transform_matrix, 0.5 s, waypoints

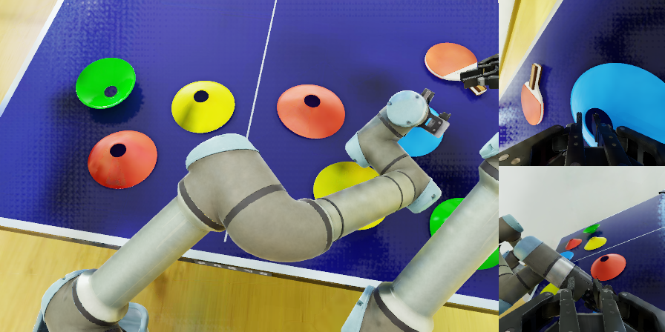R 635 -453 246, -4 94 -33, 89 -12 -44, 31. L 666 -402 61, 49 -41 -77, -59 49 -64, 17. Camera -3 24 1023, 47 3 -88, 1 -100 -3
right matrix: 0.452 0.891 -0.038 0.635 0.313 -0.118 0.942 -0.453 0.835 -0.438 -0.332 0.246; gripper: 0.031
left matrix: -0.640 -0.595 0.486 0.666 -0.768 0.490 -0.412 -0.402 0.007 -0.637 -0.771 0.061; gripper: 0.017

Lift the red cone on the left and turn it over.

right matrix: 0.452 0.891 -0.037 0.635 0.313 -0.119 0.942 -0.453 0.835 -0.438 -0.332 0.246; gripper: 0.030
left matrix: -0.640 -0.594 0.487 0.662 -0.768 0.489 -0.413 -0.399 0.007 -0.638 -0.770 0.069; gripper: 0.018
